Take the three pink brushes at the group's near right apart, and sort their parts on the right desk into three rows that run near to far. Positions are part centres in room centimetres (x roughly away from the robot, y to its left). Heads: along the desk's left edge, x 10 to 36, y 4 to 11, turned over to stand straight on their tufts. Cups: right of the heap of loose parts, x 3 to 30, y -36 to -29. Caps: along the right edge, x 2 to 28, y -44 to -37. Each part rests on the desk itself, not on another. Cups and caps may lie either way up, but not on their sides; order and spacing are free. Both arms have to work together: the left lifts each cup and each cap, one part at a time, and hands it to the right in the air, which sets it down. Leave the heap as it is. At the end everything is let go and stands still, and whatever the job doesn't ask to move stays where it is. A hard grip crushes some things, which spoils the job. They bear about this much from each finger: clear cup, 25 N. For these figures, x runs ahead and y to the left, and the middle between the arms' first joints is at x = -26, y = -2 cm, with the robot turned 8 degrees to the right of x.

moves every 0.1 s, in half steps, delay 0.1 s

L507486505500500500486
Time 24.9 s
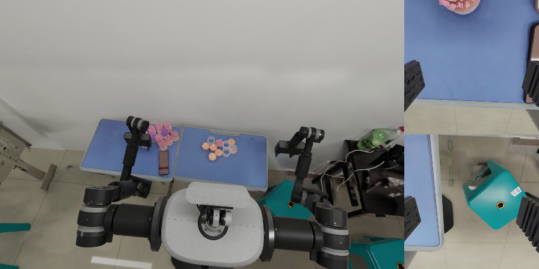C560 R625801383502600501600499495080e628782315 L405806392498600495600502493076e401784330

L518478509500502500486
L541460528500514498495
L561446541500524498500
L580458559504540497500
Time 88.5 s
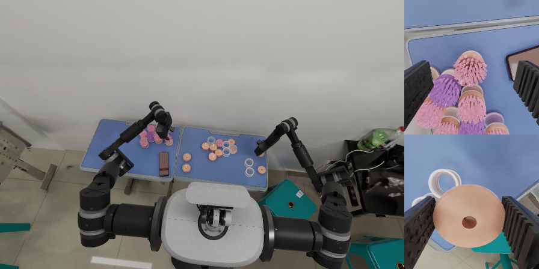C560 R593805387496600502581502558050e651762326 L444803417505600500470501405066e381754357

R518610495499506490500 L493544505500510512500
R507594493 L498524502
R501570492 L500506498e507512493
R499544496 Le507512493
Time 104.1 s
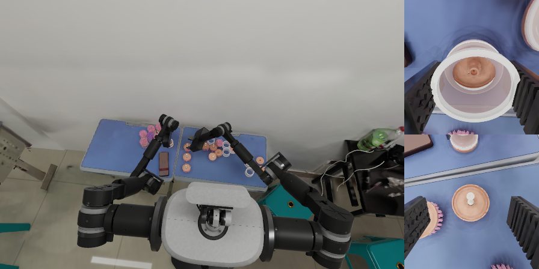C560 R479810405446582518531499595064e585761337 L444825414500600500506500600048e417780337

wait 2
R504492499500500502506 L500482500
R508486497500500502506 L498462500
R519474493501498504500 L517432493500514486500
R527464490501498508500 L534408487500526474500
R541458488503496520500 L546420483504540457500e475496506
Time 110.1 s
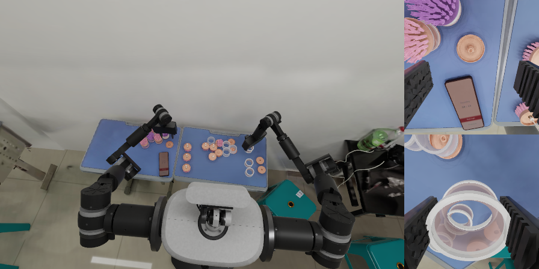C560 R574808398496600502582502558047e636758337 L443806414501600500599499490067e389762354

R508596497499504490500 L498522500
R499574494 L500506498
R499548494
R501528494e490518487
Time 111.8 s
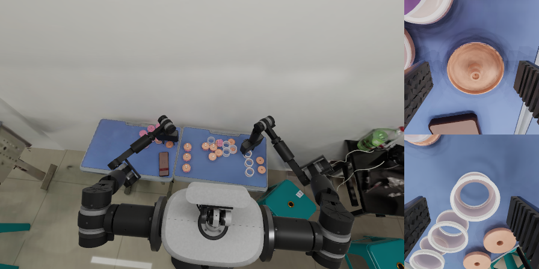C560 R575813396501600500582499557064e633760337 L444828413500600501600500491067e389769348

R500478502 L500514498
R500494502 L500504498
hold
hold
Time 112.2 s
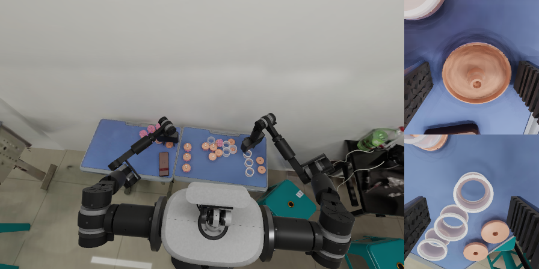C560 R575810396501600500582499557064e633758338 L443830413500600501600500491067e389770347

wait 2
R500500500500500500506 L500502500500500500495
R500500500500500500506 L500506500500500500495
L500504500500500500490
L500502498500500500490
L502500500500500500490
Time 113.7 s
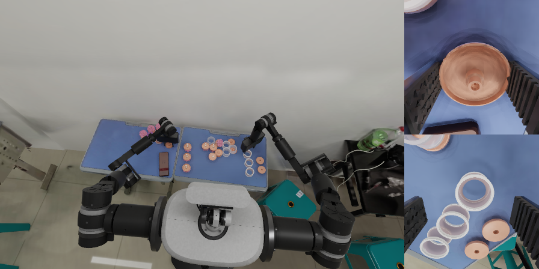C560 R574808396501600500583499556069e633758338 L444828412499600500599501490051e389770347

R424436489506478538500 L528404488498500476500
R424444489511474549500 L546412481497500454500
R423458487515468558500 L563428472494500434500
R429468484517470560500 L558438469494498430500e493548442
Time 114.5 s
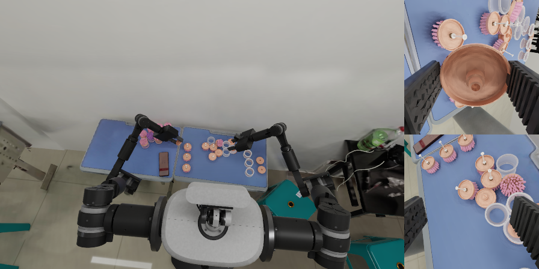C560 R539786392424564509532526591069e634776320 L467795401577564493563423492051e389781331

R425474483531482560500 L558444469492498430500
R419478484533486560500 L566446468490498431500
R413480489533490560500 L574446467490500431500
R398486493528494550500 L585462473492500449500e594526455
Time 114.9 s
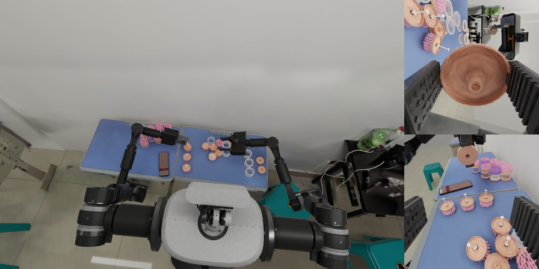C560 R521779390403521510512507599069e621787307 L482781394598515490515401497051e400789320

R380488498523498543500 L596478479495498466500e590516468
R395492500510498525500e387506489 L577484486497500482500
R415496503499498506500e420494504 L551496490
R442492505 L524498496
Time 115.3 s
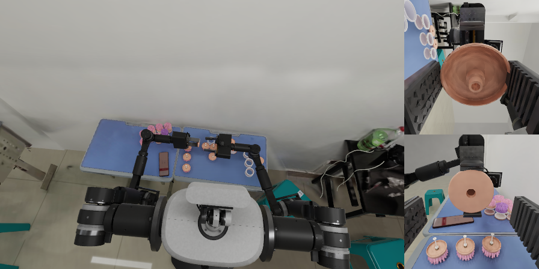C560 R500778390401501510510499600069e601791302 L497779391600500490500400499051e412792315

R460494502 L508498497
R480498501 Le480500501
R494498499 Le480500503
L498504498
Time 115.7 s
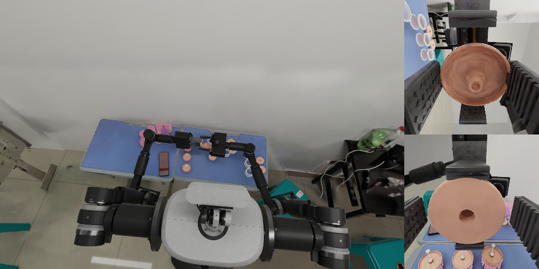C560 R496778391401501510510499599069e596790303 L499778391599500490500400499051e412792315

hold
hold
hold
R500500498500500500495
R499500496500500500495
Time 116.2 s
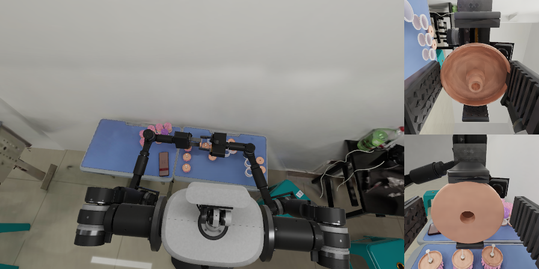C560 R496778391401501510510499599066e596790303 L498778391600500490500400499051e411792315

R499502496500500500490
R500500498500500500490
R500500500498500500490
R500500500500500500490
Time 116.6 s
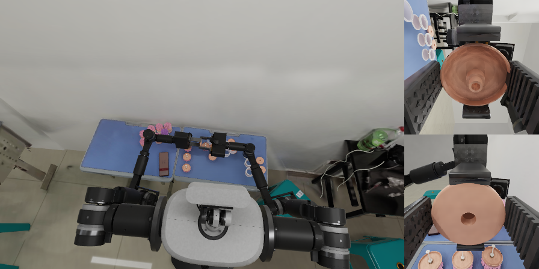C560 R496778391401501510510499599052e596790303 L498778391600500490500400499051e411792315

R500500500500500500490
R502500500500500500490
R500500500500500500490
R500500500500500500495
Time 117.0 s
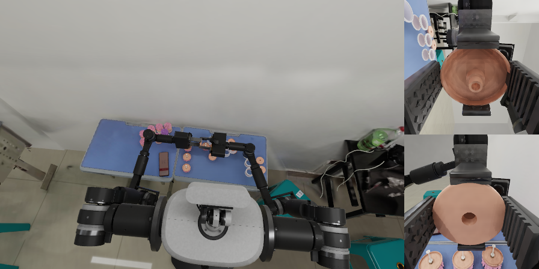C560 R496778391401501510510499599049e596790303 L498778391600500490500400499051e411792315

R500500500500500500495 L498500500500500500516
R500500500500500500495 L498500500500500500516
R518500497500500500505 L488500502500500500505
R536500497 L476500504
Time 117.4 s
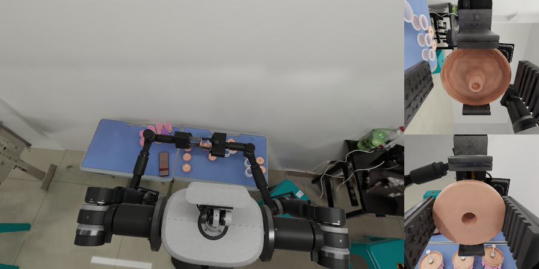C560 R496777390400501510510499600049e598790303 L498778391599500490499400499066e410792315

R568504496498500498500 L450500505e458498502
R596506496497502494500 L430500508e448498502
R614518503489502477500 L421506510
R622524506479502465500 L421502510
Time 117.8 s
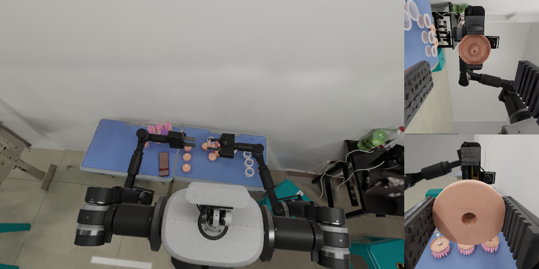C560 R514779388401508509510506599049e610790303 L485778392599499489499400500066e403792316

R622528516473508454500e602474533 L443502509
R619534523467510442500e593458553 L463502508
R615530525467514440500 L482500503
R614526529469518440500 L494500501
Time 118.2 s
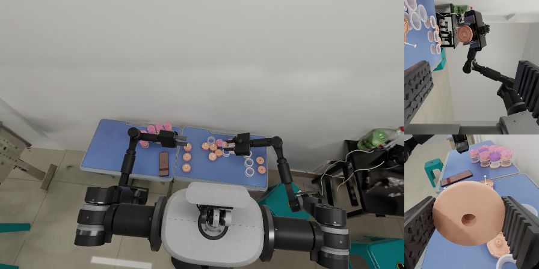C560 R542787393416554509527528592049e631781313 L476779393600500490500400500066e397791316

R613526525471520440500
R611524528473522439500
R611522526477524441500
R609520526479528440500
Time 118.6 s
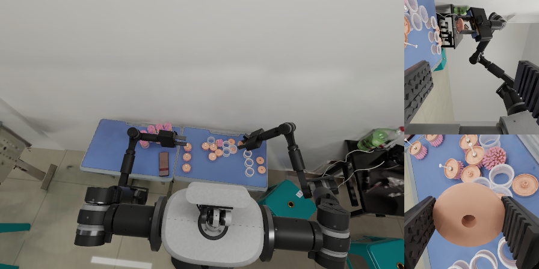C560 R563793396446584505552529580049e640770324 L476779393599500490500400500066e397791316

R609522526483530440500e500448551
R607522526485530440500e491454546
R594544522489528451500
R584564520494522460500
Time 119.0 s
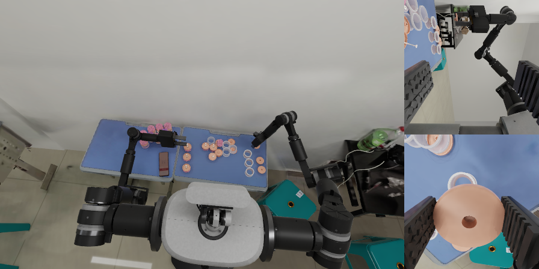C560 R590803402491600502580506560049e641761332 L476779393599500490500400500066e397791316

R554590508496512474500
R520606501498506488500
R505594495
R499572494
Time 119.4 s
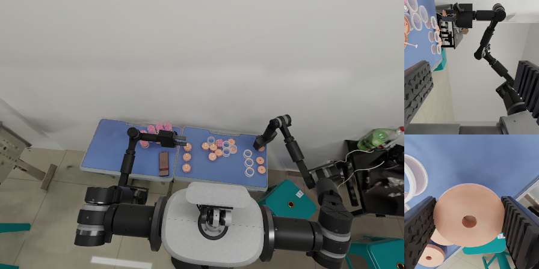C560 R595821403500600501583499556049e641763331 L476779393599500490500400500066e397791316

R499544496
R499528496
R500514498e491512493
Re493508495
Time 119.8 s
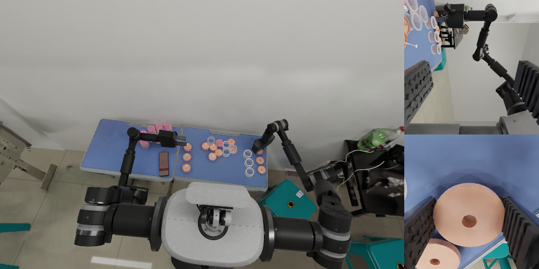C560 R596828402501600500583499556049e639765329 L476779393599500490500400500066e397791316

hold
hold
hold
R500500500500498500515
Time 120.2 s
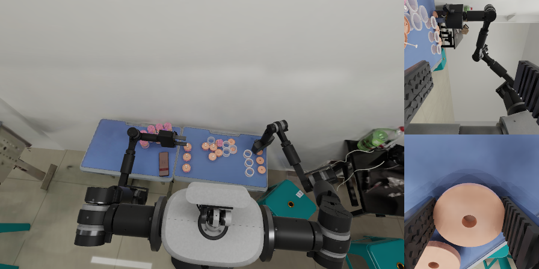C560 R595828402501600500583499556049e639766329 L476779393599500490500400500066e397791316

R500500500500500500515
R500484500500500500505
R500468500
R498440502
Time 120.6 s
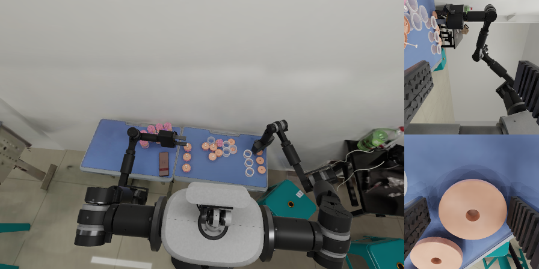C560 R595826401501600499582500557064e639765330 L476779393599500490500400500066e397791316

R498416502
R501432506
R501454506
R500478502
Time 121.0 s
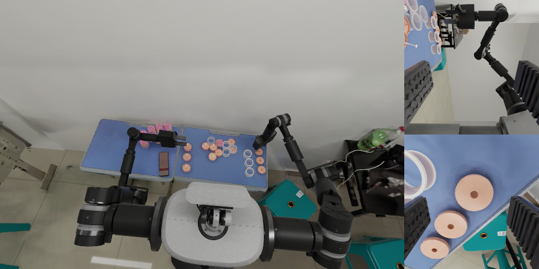C560 R594812402501600500582500557064e640762333 L476779393599500490500400500066e397791316

R500494502
hold
hold
hold
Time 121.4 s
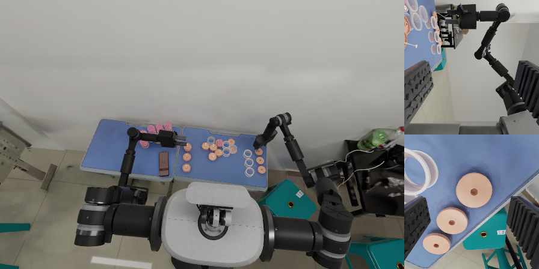C560 R594811402501600500582500557064e640761333 L476779393599500490500400500066e397791316

hold
hold
hold
hold
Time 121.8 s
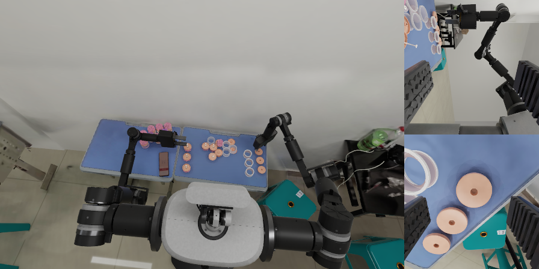C560 R594811402501600500582500557064e640761333 L476779393599500490500400500066e397791316

hold
hold
hold
hold
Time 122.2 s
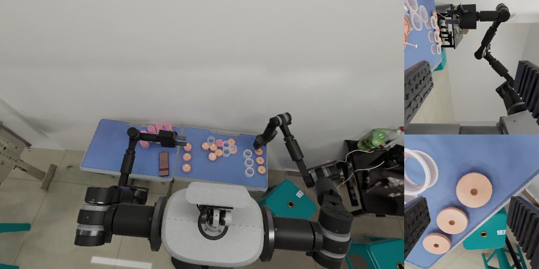C560 R594811402501600500582500557064e640761333 L476779393599500490500400500066e397791316

hold
hold
hold
hold
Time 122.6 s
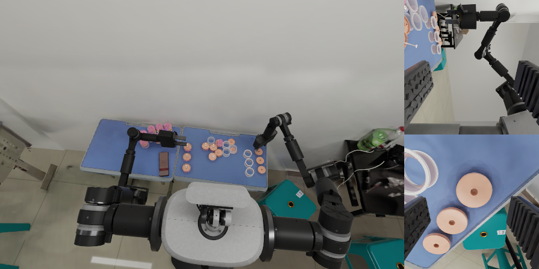C560 R594811402501600500582500557064e640761333 L476779393599500490500400500066e397791316

done
